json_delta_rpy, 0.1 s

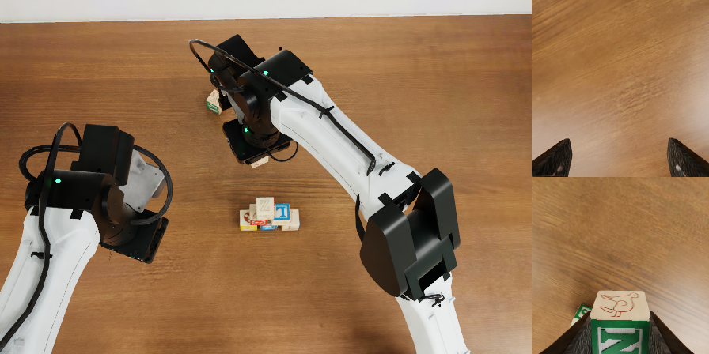R 393 26 119, 12 7 -99, 42 -91 -1, 30. L 244 215 135, 12 -5 -99, -37 -93 0, 66. Camera 18 45 888, 39 -4 -92, -3 -100 3

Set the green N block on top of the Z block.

{"right": {"position": {"x": -14.4, "y": -4.2, "z": 9.2}, "rotation": {"roll": 0.1, "pitch": 0.4, "yaw": -2.7}, "grip": 0.19}}
